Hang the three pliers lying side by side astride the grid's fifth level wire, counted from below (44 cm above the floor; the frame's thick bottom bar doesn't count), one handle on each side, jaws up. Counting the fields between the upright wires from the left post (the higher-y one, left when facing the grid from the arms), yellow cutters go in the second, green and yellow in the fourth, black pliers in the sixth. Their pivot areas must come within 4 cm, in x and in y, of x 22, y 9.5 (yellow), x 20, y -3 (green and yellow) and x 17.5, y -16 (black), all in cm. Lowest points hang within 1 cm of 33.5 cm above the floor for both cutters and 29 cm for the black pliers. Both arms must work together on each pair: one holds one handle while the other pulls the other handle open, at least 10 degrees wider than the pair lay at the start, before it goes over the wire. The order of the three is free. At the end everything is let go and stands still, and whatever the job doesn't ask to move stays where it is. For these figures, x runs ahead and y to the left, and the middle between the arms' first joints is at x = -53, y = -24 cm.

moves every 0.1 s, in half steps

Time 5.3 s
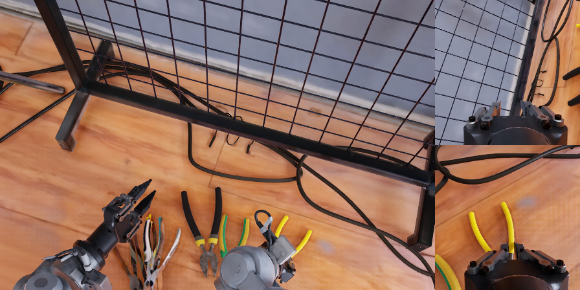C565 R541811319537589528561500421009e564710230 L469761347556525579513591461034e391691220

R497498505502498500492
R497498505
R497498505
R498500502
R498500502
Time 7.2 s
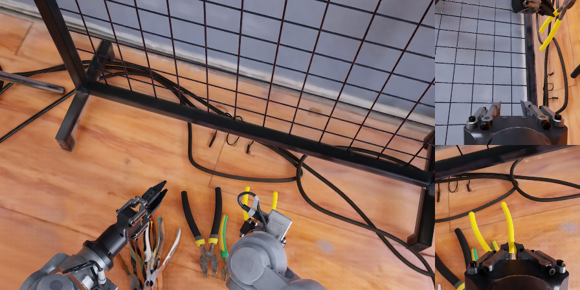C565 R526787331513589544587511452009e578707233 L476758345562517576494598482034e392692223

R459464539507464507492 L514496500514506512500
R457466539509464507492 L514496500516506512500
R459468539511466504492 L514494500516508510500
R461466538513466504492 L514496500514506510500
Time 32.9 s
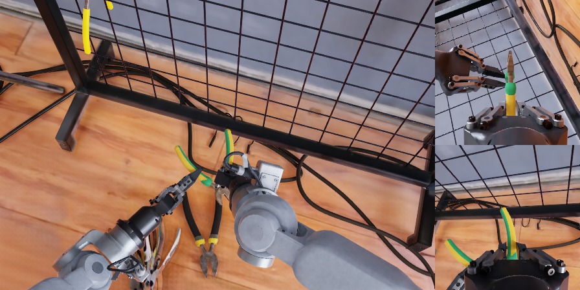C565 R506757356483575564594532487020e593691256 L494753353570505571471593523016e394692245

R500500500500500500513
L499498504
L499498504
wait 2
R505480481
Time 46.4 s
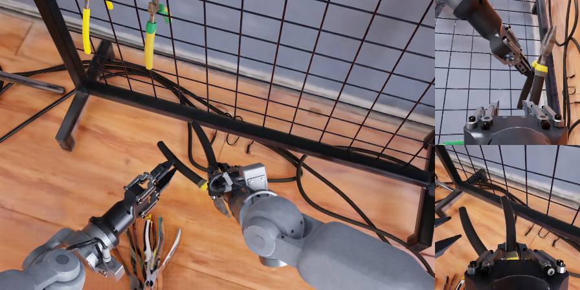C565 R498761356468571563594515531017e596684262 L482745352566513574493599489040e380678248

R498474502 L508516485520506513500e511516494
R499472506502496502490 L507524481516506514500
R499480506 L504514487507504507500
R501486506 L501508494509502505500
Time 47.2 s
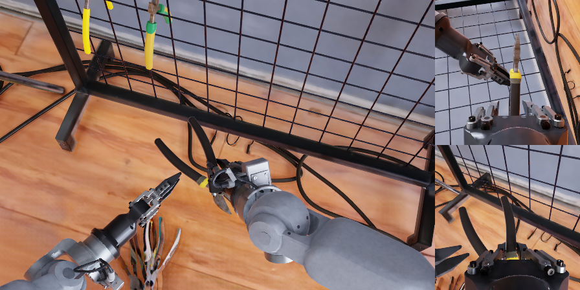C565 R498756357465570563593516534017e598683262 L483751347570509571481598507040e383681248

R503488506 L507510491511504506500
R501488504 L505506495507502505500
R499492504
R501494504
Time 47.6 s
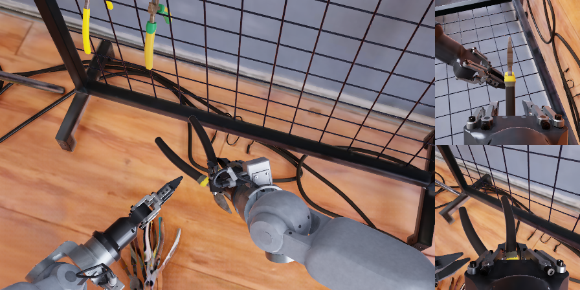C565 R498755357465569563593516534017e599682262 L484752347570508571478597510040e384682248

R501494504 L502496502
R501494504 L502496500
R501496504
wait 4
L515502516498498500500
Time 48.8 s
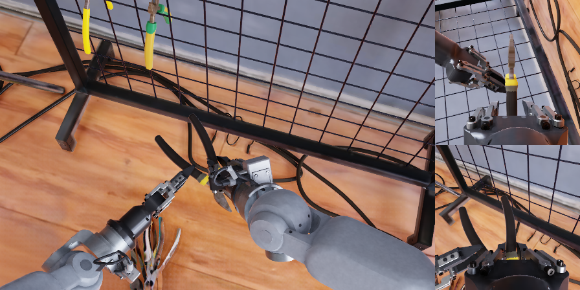C565 R498755357465569563593516534017e599682262 L490752353569509572478597510040e388685251

L510504513500500500460
L503504504500500500460
L500504500500500500472
L502500500500500500483
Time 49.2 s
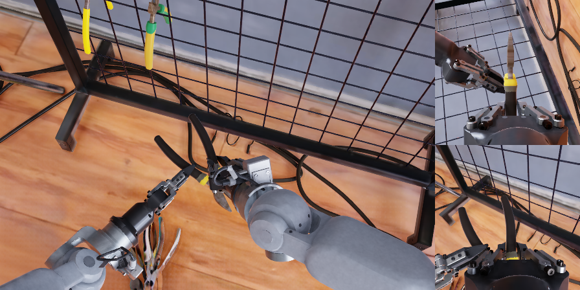C565 R498755357465569563593516534017e598682262 L491752354569509572478597510019e389686252

L502500500500500500483
L502500500500500500483
R504502499498506500490
R510502500498514500490
R513502504496522503490
R514502502494526503490
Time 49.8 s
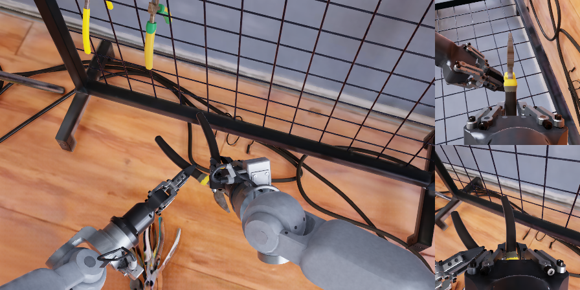C565 R500755358472570565596518522017e597684261 L491752354569509572478597510019e389686252

R508502501496516503490
R506502501496514503490
R512502500496522503490
R508500501498516500490
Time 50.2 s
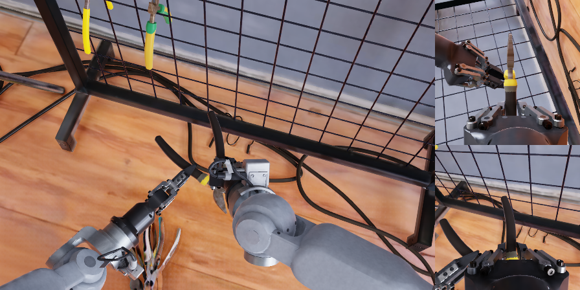C565 R502756358479572567598520509017e594687260 L491752354569509572478597510019e389686252

R506502501496514501490
R508502501496516503490
R504502499498510502490
hold
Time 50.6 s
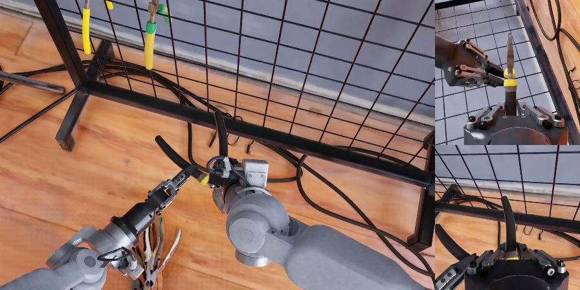C565 R504756358484573567598520501017e591689260 L491752354569509572478597510019e389686252

hold
hold
R500500500500502500514
R500500500500500500513
R500500500500500500511
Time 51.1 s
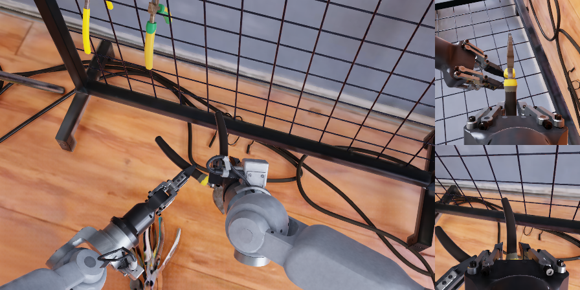C565 R504756358484573567598521500027e591689260 L491753354569509572477597510019e389686252

hold
hold
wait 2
R503482481
R508462462
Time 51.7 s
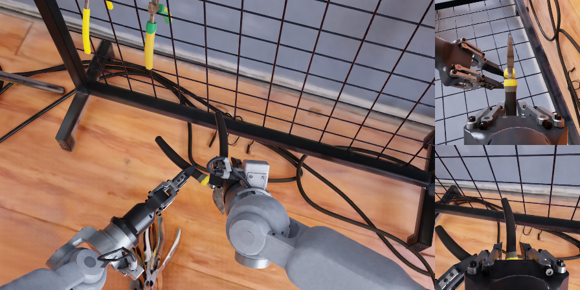C565 R504753356485573567598520500029e593689259 L491752354569509572477597510019e389686252

R530468455
R552482458500498498500
R561492462
R562498468499498496500 L505476503497496496490
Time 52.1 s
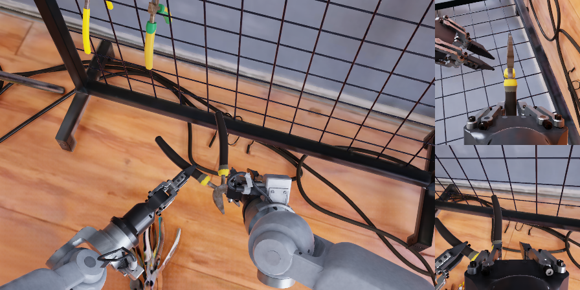C565 R513750348485573567598519501029e602686252 L491752354569509572478597509019e389686252

R566504470e547488452 L509450507497494492490
R567508472499498496500e545488449 L515436506497494490490
R561510473 L519430507496492488490
R557512473501498496500 L519426505496492486490
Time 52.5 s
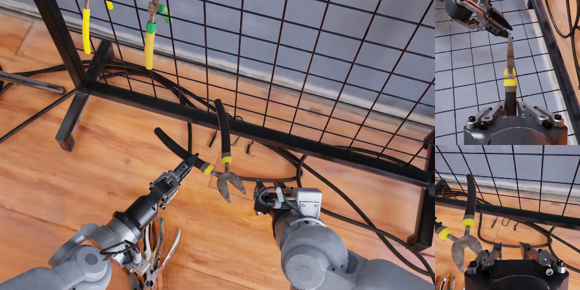C565 R526751343486573567599517502029e611683244 L493741356565507576483598505019e386683251

R558516469501498494500 L521422505496492486490
R545526465501496494500 L517422507496492488490
R533536463501494492500 L519420507498492488490
R528542459499494490500 L519422507498492488490
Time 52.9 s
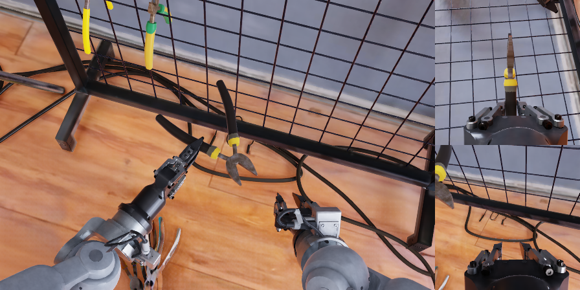C565 R535757337489573567599511505029e617680238 L496726357560505580491600501019e384681250

R516544461499494492500 L519424505496494486490
R507546465499492492500 L519422505496494486490
R503548465499492490500 L517422507498492488490
R502540473499494492500e492516485 L519422507498492486490e507512491
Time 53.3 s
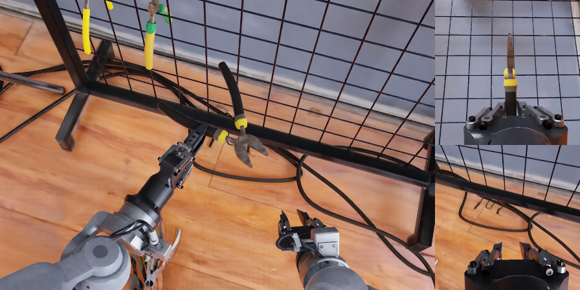C565 R537765331490574567599504510029e617680235 L499712359556502583499600498019e384681250

R496534476497496494500e490516485 L519424507498494486490e510516488
R496524484499498496500 L517432504498494488490
R497516490 L510450502499494492490
R499514490500498498500 L510460502499496492490
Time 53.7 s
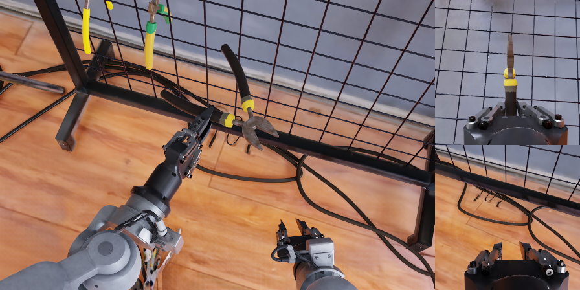C565 R537769328491574567599501512029e616682233 L501701360553500585506600496019e385683249

R499510492 L510462502499498492490
R499508494 L509464505499498494490
R497508494 L507470503e514518486
R497506494498498498500 L507474503499498496490e517522481
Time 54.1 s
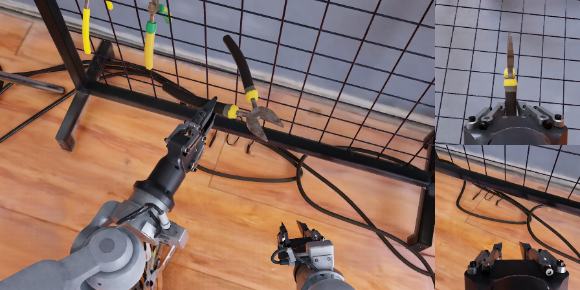C565 R537770327492574567599500512029e616682233 L502696361551499586509599495019e387685248

R495504495 L504480501
R495504497 L504480501501498496490
R498504498 L504480501
R498504498 L506480501499498496490
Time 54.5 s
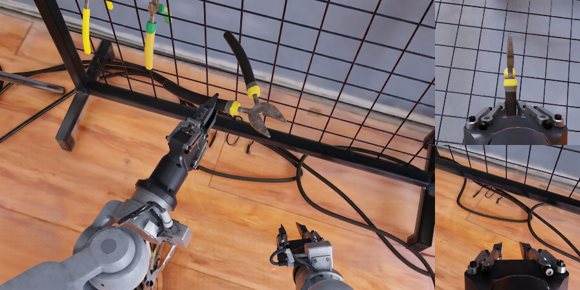C565 R537771327492575566599500513029e616683233 L503693361550499586511599495019e388687247

R498502498 L504484501e512516488
L504488501e510514486
L500496500
hold
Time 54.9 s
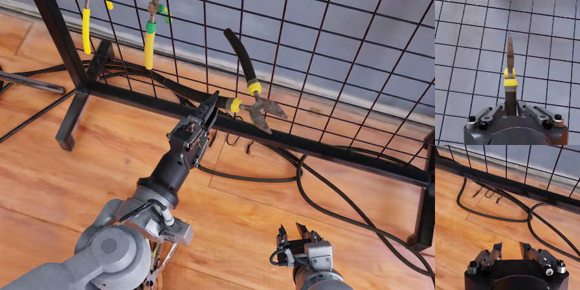C565 R537771326492575566599500513029e616683233 L503692361550498587512599495019e390688246

L502496500
L502496500
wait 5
L490504526
L479508552
L468510572
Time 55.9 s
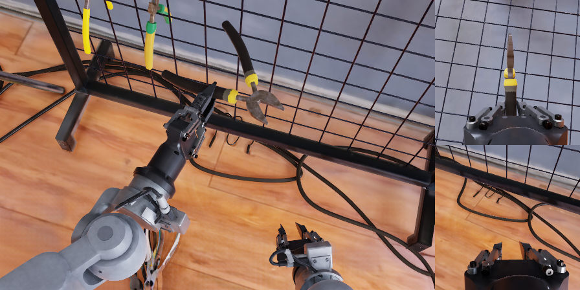C565 R537771326492575566599500513029e616683233 L502692365551498586513599495019e390688247

L467512574
L474508555e512506512
L477514550497496492490e521516505
L481520551493498483490
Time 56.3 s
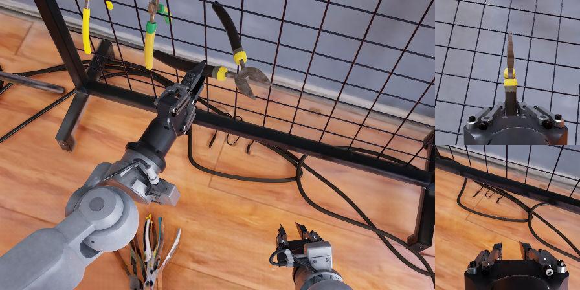C565 R537771326492575566599500513029e616683233 L498694378550497587517598494019e394690250

L481530551490496473490
L481528547489494467490
L493528533487496466490
L492526526487494466490
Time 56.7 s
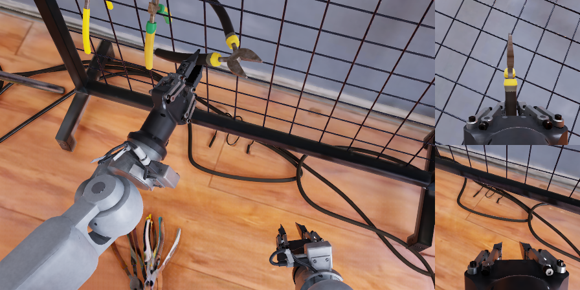C565 R537771326492575566599500513029e616683233 L496698386547493588540591487019e401696250

L496522517487496466490
L500524514485496466490
L498522512485496466490
L501518510487496466490
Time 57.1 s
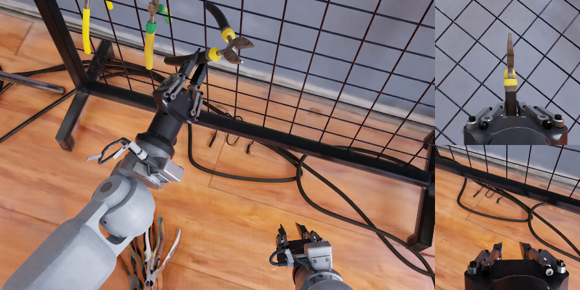C565 R537771326492575566599500513029e616683233 L496701388542490590562576479019e409701248

L501520510487496466490
L505520509487498466490
L505520507485498466490
L505522505485498466490
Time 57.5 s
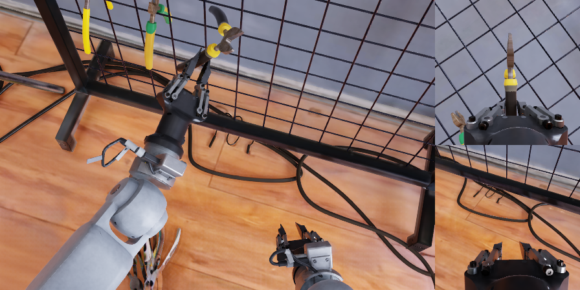C565 R537771326492575566599500513029e616683233 L498703390538488592578557475019e416704246

L509520505487500466490
L509520505485500466490
L511518504483500466490
L513516504485500466490
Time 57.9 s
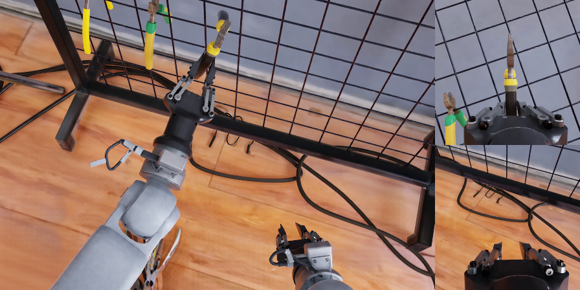C565 R537771326492575566599500513029e616683233 L500705391535488593591529470019e424707244

L515514506485498466490
L515516508483498466490e519504507
L516518512484500472490e509498519
L517520518487500482490
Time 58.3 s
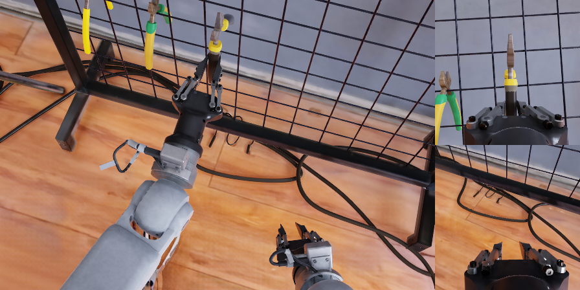C565 R537771326492575566599500513029e616683233 L502708393531491595595505469019e429708245

L515524518488500490490
L512526514490502498490
L504524514492500501490e484490527
L501516510e478490528
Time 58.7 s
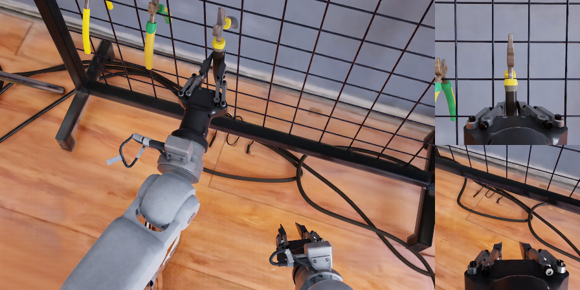C565 R537771326492575566599500513029e616683233 L504711396530496595595500470019e430708248

L505516505492502503490
L507520505486502504490
L505510503490502503490
L502502498486500504490e478490515
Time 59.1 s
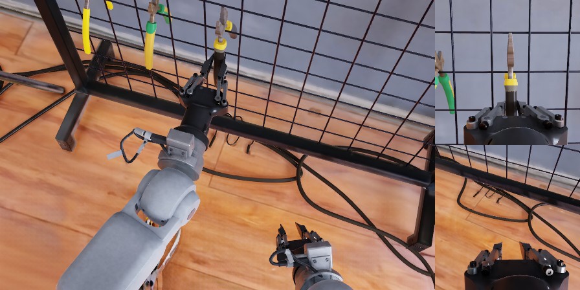C565 R537771326492575566599500513029e616683233 L504714397530505595595500469019e428707251

L499502494477500508490e472488518
L500496490477502508490
L502494488481502507490
L503494493490502503490
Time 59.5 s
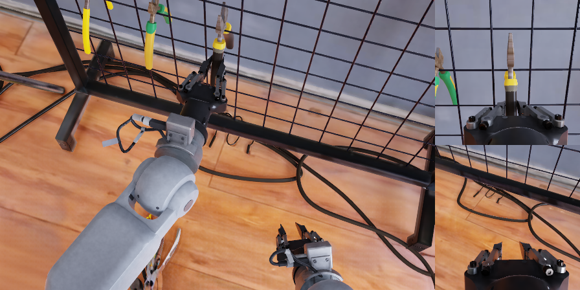C565 R537771326492575566599500513029e616683233 L504715395530521593595501469019e425705253

L504494497
hold
hold
hold
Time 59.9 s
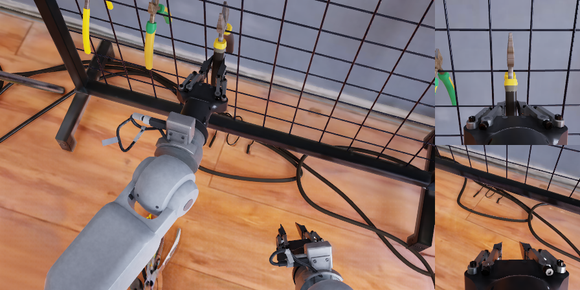C565 R537771326492575566599500513029e616683233 L504714395530521593595500469019e425705253

hold
L502500500500500500523
L502500500500500500523
L502500500500500500519
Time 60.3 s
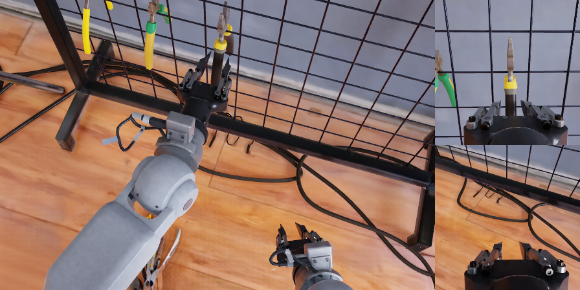C565 R537771326492575566599500513029e616683233 L504714395530521593595500469037e425705253

L500504500498500500506
L500504500
hold
hold
L492496477
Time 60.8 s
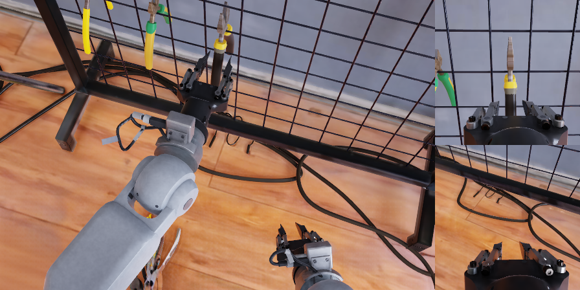C565 R537771326492575566599500513029e616683233 L504714394530521593595500469040e424705253

L485492454
L481490442
L484486448
L487486457
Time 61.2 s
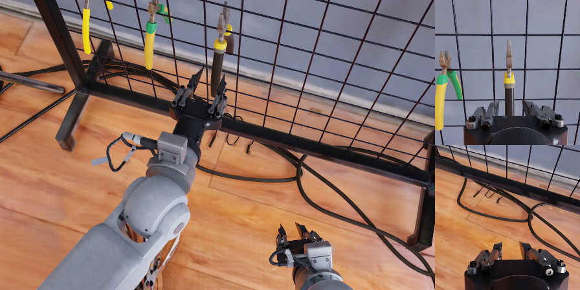C565 R537771326492575566599500513029e616683233 L501712384530521593595500469040e419705246

L489490465
L491496481
L494496485
L491496483
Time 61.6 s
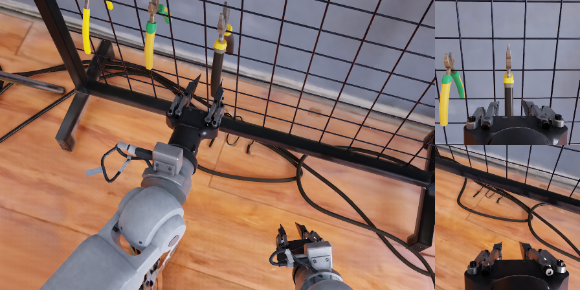C565 R537771326492575566599500513029e616683233 L500710380530521593595500469040e417705242

L493498481
L494498485
L494498485
L492498485
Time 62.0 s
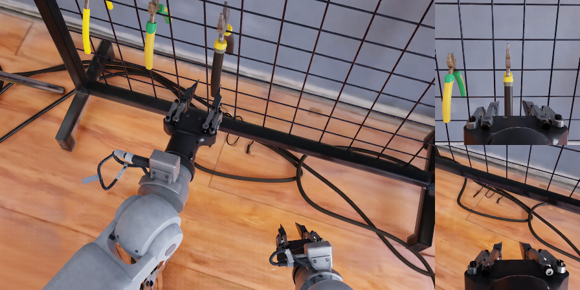C565 R537771326492575566599500513029e616683233 L499710377531521593595500469040e415705239

L492498485
L495500491
L497500496
hold
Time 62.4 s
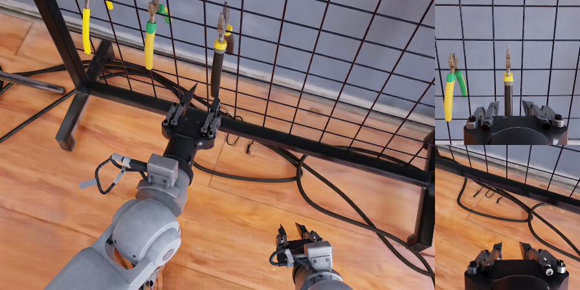C565 R537771326492575566599500513029e616683233 L498709375531521593595500469040e414705238

hold
hold
hold
hold
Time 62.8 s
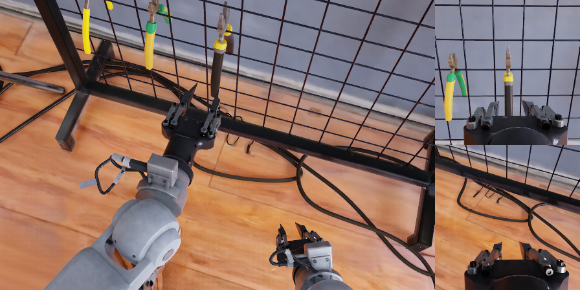C565 R537771326492575566599500513029e616683233 L498709375530521593595500469040e414705238

hold
hold
hold
hold
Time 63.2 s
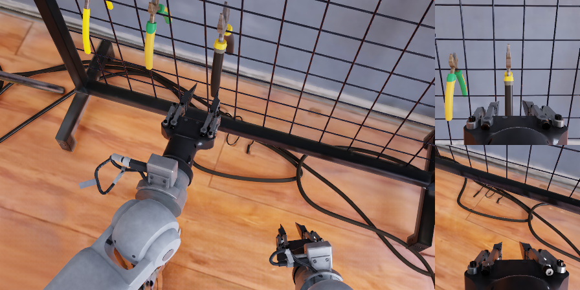C565 R537771326492575566599500513029e616683233 L498709375530521593595500469040e414705238

hold
hold
hold
hold
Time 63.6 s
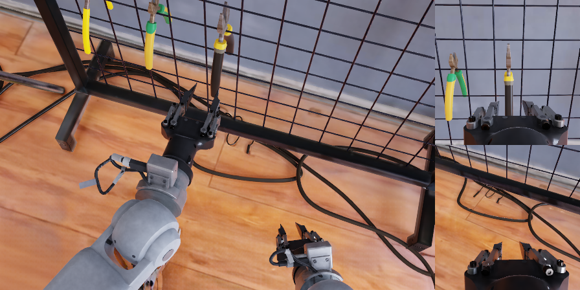C565 R537771326492575566599500513029e616683233 L498709375530521593595500469040e414705238

done
